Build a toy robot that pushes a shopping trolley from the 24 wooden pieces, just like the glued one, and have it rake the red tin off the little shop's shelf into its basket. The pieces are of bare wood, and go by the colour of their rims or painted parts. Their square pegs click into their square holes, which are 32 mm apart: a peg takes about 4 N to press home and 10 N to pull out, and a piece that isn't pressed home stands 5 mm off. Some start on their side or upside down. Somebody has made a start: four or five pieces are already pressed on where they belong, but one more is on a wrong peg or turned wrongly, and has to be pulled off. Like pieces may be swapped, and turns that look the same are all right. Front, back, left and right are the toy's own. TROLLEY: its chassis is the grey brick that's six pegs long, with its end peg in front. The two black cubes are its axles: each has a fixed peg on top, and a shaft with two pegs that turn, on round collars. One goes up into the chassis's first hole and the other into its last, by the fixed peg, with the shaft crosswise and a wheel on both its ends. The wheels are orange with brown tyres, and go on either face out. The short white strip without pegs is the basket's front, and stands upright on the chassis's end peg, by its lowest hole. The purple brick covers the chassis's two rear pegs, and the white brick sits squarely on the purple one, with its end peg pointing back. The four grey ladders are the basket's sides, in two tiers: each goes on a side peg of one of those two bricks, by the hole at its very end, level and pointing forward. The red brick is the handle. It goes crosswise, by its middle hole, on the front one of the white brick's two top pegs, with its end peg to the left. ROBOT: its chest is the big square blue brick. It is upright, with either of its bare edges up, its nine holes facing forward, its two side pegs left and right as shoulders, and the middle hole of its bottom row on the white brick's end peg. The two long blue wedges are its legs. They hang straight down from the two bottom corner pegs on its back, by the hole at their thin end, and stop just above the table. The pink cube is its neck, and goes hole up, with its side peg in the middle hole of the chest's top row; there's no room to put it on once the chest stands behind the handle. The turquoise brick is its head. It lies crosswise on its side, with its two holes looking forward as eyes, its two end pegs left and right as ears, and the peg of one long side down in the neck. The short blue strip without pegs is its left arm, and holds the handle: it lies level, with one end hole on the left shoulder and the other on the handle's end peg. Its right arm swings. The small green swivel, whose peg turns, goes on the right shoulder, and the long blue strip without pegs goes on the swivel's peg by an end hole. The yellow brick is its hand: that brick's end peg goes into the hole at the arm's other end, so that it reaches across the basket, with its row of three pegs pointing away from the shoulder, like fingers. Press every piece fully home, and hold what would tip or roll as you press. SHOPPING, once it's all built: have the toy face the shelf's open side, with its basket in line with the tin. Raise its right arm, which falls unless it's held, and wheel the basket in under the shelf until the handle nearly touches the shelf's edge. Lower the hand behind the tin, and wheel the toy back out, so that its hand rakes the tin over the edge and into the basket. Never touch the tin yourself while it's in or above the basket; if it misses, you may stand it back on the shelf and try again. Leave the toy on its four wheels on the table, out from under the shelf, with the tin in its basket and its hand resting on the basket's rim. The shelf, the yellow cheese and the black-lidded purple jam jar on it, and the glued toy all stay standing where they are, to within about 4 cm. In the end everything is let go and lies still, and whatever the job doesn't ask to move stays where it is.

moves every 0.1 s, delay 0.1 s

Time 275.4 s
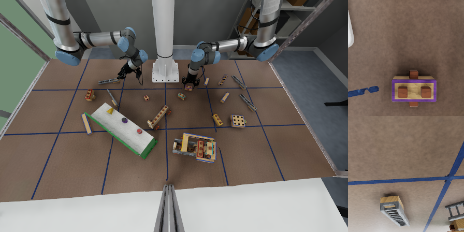C565 R387679425420559491508495400043 L543687405500600500599500485078

R489500511501495501500
R491500509501496500500
R492500508501497500500
R493500508
R493500507501498500500
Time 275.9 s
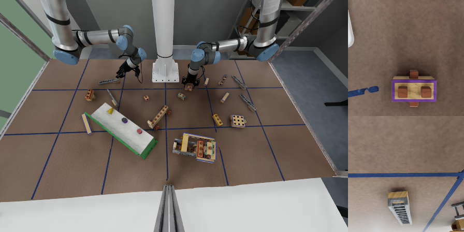C565 R384679428420559489512497401043 L543687405500600500599500485078

R493500507501498500500
R494500506500497500500
R494500506
R495500505
R495500505500498500500
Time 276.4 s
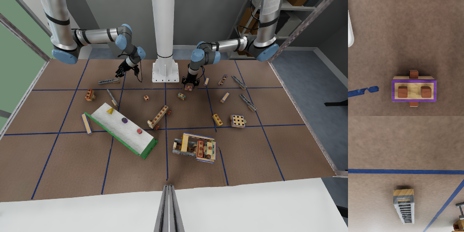C565 R382679430420559487514497401043 L543687405500600500599500485078

R496500504
R496500504
R497500503501499500500
R497500503
R497500503501499500500
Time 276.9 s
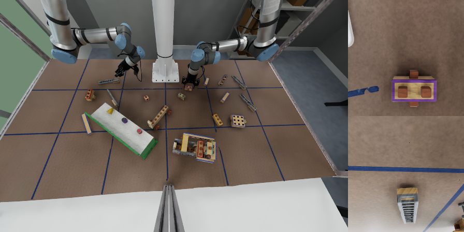C565 R381679432420559486515498401043 L543687405500600500599500485078

R497500503
R497500503501498501500
R497500503
R497500503
R496500503
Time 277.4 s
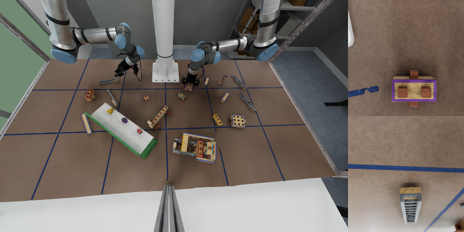C565 R381679432420558486517499401043 L543687405500600500599500485078

R496500503
R496500503
R497500502
hold
hold
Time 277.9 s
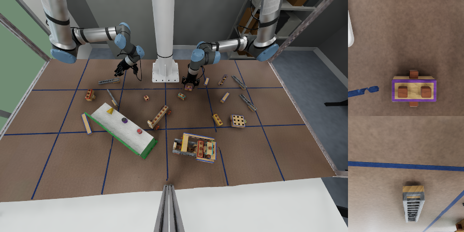C565 R380679433420558485517499401043 L543687405500600500599500485078

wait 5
R502505500 L501503503
R504511500 L501506507
R505517501 L502510510
R506521501 L502513512
R506521500 L503513513
R503522500 L502514511
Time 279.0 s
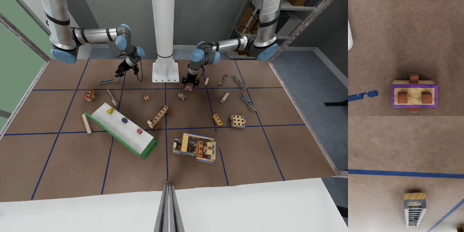C565 R381683434420558485517499402043 L544689407499600500599500485078

R501521499500499500500 L502514508
R499520499 L502514506
R498518499 L501514505
R497517499 L501513504
R496515499501500500500 L501512503
